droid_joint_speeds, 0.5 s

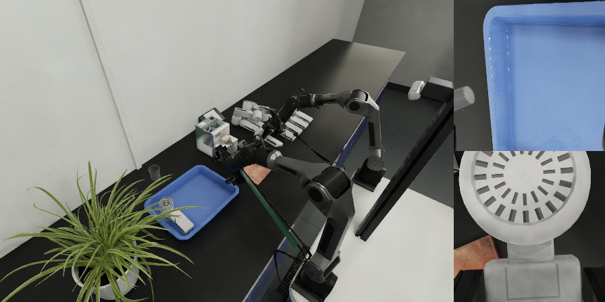R joints 10 118 -88 17 45 20, 465 -169 95, 37 25 -89, -27 -89 -36, 44. L joints -12 98 -73 4 33 80, 445 213 170, 63 -8 -77, -77 5 -63, 81. Camera 0 741 842, 48 -60 -64, -78 -62 0

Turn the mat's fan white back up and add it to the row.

[-0.16, -0.06, 0.16, -0.30, -0.19, -0.37, 1.00, 0.38, 0.19, -0.17, -0.40, 0.09, 0.01, 0.16]
